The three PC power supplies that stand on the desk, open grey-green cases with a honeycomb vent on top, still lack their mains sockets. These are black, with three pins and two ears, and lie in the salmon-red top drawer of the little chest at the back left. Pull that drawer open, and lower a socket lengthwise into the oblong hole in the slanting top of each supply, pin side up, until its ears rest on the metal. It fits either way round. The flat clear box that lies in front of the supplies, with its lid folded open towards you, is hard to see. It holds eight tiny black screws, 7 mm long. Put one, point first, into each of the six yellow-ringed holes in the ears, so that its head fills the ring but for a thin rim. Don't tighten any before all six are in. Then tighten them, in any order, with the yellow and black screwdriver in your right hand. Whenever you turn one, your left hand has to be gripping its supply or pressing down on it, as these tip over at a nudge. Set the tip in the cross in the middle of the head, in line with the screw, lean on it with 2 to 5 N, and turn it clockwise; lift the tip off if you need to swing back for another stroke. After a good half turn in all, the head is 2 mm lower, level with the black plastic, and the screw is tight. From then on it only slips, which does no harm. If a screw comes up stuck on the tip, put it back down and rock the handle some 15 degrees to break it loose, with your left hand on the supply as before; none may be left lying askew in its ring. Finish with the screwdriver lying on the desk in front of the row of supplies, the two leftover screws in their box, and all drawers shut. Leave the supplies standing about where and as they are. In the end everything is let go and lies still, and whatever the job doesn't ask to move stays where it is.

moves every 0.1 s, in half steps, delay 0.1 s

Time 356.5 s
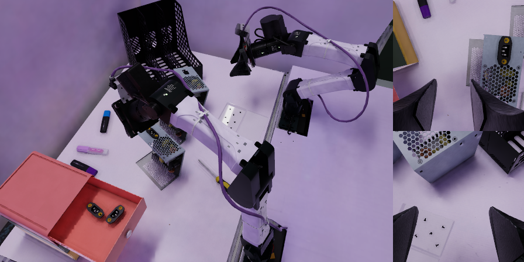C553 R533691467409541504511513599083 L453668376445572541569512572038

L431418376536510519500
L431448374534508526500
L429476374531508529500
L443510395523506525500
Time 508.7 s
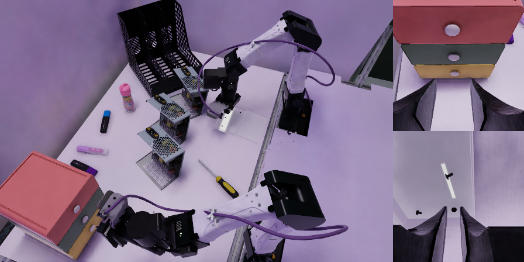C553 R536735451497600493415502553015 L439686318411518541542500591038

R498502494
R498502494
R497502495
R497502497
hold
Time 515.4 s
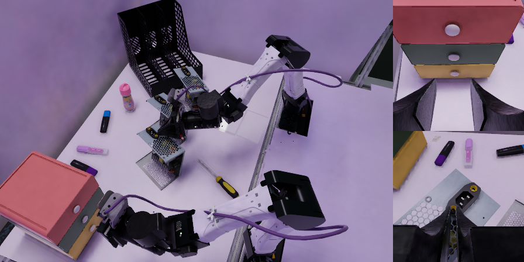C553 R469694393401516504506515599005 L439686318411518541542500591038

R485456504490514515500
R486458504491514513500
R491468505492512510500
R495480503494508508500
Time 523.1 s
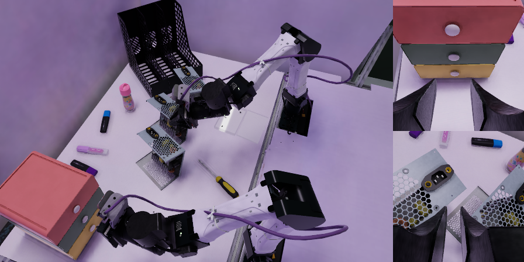C553 R480690401406533507499478598015 L439686318411518541542500591038

R597510559575458449500
R597504561569454450500
R598498563566452451500
R598502563561448450500
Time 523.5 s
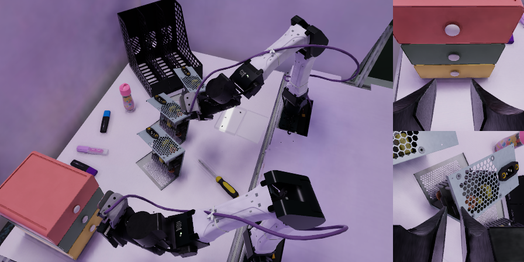C553 R495693409418557504468448579015 L439686318411518541542500591038

R596506565559446449500
R596514565552442449500
R600522564548438448500
R602528564542434447500
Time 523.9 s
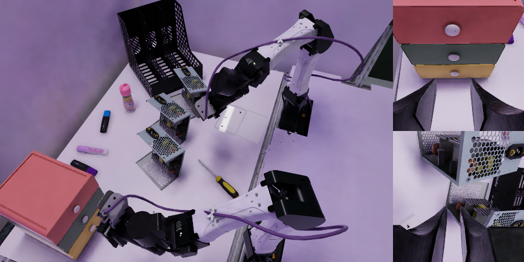C553 R505695416431572503442442557015 L439686318411518541542500591038

R606540563539430446500
R613558565534426443500
R619574563530422440500
R620584563521420440500
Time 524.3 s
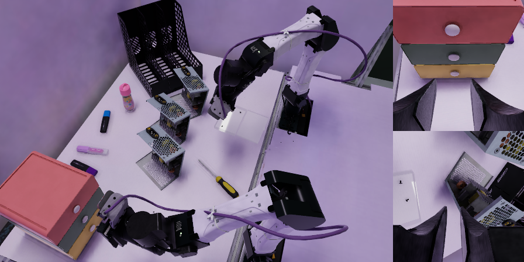C553 R518699426452588497414454522015 L439686318411518541542500591038

R620588561514418443500
R613588557505422449500
R605588552498428455500
R590580542495442464500
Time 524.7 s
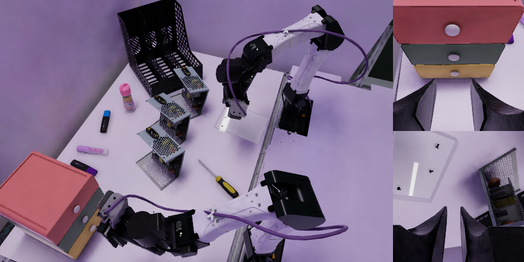C553 R530709436474596492404473495015 L439686318411518541542500591038

R577574533492452471500
R564562522492462477500
R555554518492470479500
R545548513492476486500
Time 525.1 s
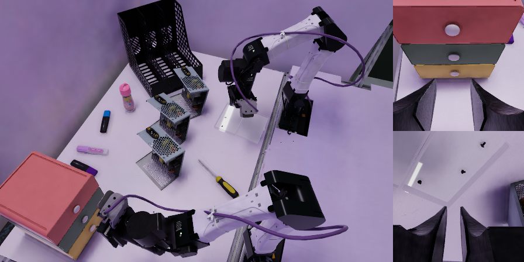C553 R538719443488598487404486477015 L439686318411518541542500591038

R540548510493480488500
R535554507493486489500
R530554504494490491500
R532552502495494489500
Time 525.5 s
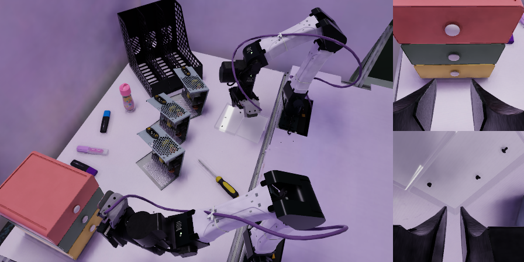C553 R541724446493599485405489471015 L439686318411518541542500591038

R539552500496498485500
R537542498496498486500
R534532497497498488500
R530522496497498490500
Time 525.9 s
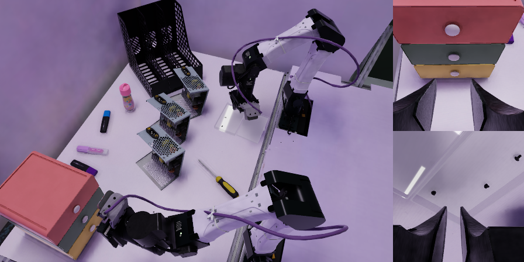C553 R542729446495599485405491470015 L439686318411518541542500591038

R530518496497498490500
R530520496497500488500
R531520498497500488500
R529516499497500490500
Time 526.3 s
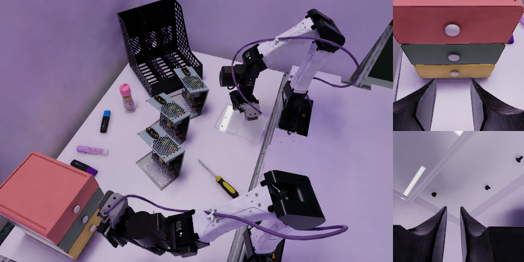C553 R543730446495599485405491470015 L439686318411518541542500591038

R522510496498500492500
R512504497
R506500498
hold
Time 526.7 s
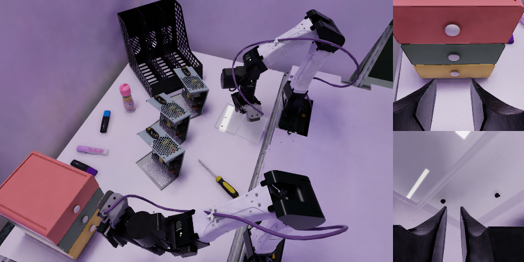C553 R545731446498599484405493470015 L439686318411518541542500591038

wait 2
R508502500
R514504498499498498500
R518506499499498496500
R512502499
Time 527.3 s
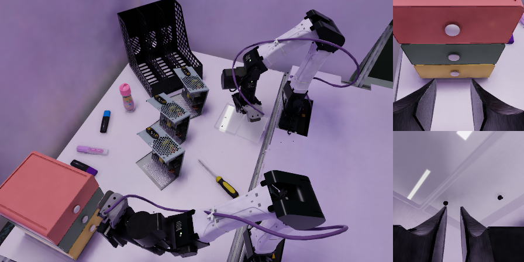C553 R547733446500599483405495470015 L439686318411518541542500591038

R504498499
R499496498
R500496500
R500496500
R500496500
R500496500
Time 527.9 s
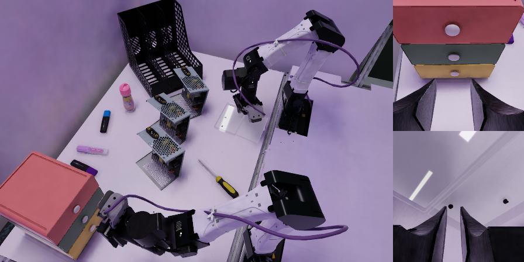C553 R548733446501599483405496470015 L439686318411518541542500591038

hold
hold
hold
hold
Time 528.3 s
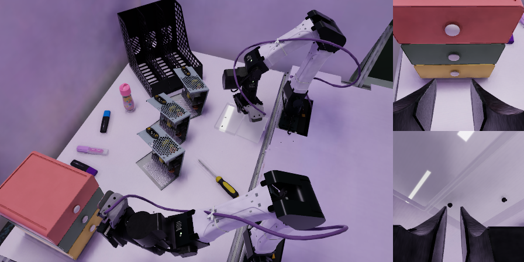C553 R548732446500599483405495469015 L439686318411518541542500591038

hold
R502504499501500498500
R502506499
R506512500502500493500
R508518500502500491500
R509522502503500487500
R509520502503500489500
R504514501502500491500
R502508499
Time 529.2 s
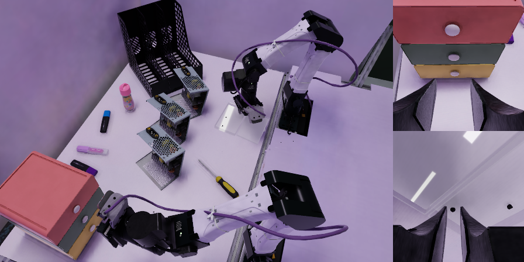C553 R549734446505599483405499469015 L439686318411518541542500591038

R500506500
R500506500
R500506500
R500504500
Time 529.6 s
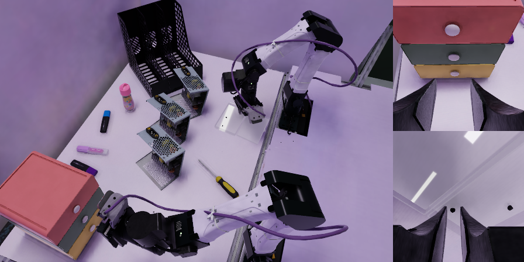C553 R549735446506598484405500469015 L439686318411518541542500591038

hold
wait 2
R498500501502500499495
R498500501502500499495
R498500501502500499494
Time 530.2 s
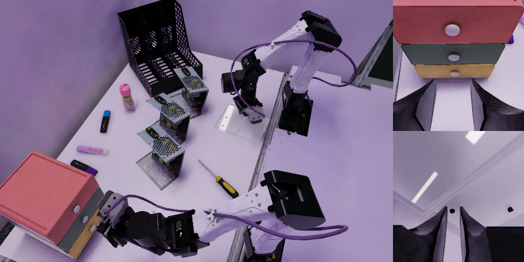C553 R549735446506598484405500469011 L439686318411518541542500591038

R500500500502500499495
R502500501502500499495
R502500501502500499495
R502500501500500500495
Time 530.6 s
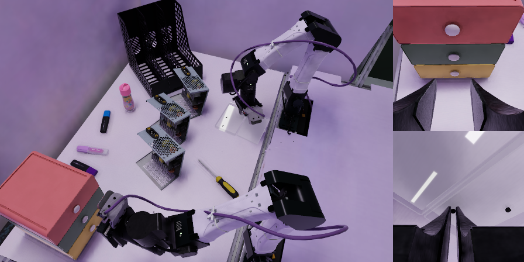C553 R549735446506599484405500468005 L439686318411518541542500591038

hold
R502500501500500500506
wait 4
R502494501
R502488501
R494488502
R488488501
R477488500
R467488499
R460488498500500506500
